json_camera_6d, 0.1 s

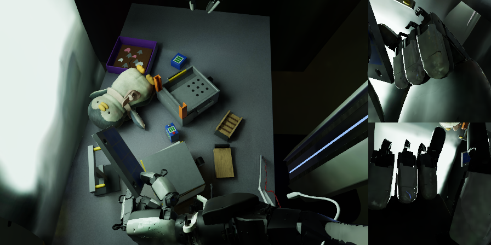R 55 -373 764, -9 97 21, 96 3 27, 35, tips 41 102 69, 45 43 74, 24 75 5, 38 73 -10, 51 70 -25. L -93 120 496, -57 -77 29, -79 61 6, 9, tips 35 -86 72, 37 -51 74, 22 -73 12, 37 -72 -1, 51 -71 -14. Camera 678, 0 -46 -89
{"right": {"position": [0.055, -0.373, 0.764], "rotation": [-0.260, -0.224, 0.939, 0.961, 0.035, 0.274], "gripper": 0.035, "thumb": [0.041, 0.102, 0.069], "index": [0.045, 0.043, 0.074], "middle": [0.024, 0.075, 0.005], "ring": [0.038, 0.073, -0.010], "little": [0.051, 0.070, -0.025]}, "left": {"position": [-0.093, 0.120, 0.496], "rotation": [0.217, 0.194, 0.957, -0.790, 0.611, 0.055], "gripper": 0.009, "thumb": [0.035, -0.086, 0.072], "index": [0.037, -0.051, 0.074], "middle": [0.022, -0.073, 0.012], "ring": [0.037, -0.072, -0.001], "little": [0.051, -0.071, -0.014]}}

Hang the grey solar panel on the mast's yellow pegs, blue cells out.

{"right": {"position": [0.055, -0.373, 0.764], "rotation": [-0.258, -0.224, 0.940, 0.962, 0.035, 0.273], "gripper": 0.041, "thumb": [0.041, 0.102, 0.069], "index": [0.045, 0.043, 0.074], "middle": [0.024, 0.075, 0.005], "ring": [0.038, 0.073, -0.010], "little": [0.051, 0.070, -0.025]}, "left": {"position": [-0.110, 0.134, 0.510], "rotation": [0.199, 0.343, 0.918, -0.843, 0.538, -0.018], "gripper": 0.000, "thumb": [0.035, -0.086, 0.072], "index": [0.037, -0.051, 0.074], "middle": [0.022, -0.073, 0.012], "ring": [0.037, -0.072, -0.001], "little": [0.051, -0.071, -0.014]}}
